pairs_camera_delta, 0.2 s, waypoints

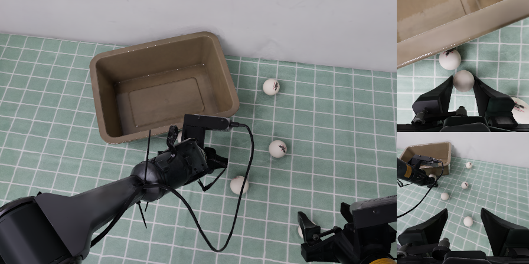R 215 140 574, -16 -33 93, 98 -17 11, 69. L -8 57 769, 5 4 100, 99 10 -5, 39. Camera 753, -1 -38 -93

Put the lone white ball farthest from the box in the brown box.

R: position x=-48 y=-29 z=+33 rotation rx=-12.4 ry=+0.4 rz=-6.3 grip=-5 | L: position x=-7 y=-18 z=-56 rotation rx=+0.9 ry=+1.2 rz=-0.2 grip=-5
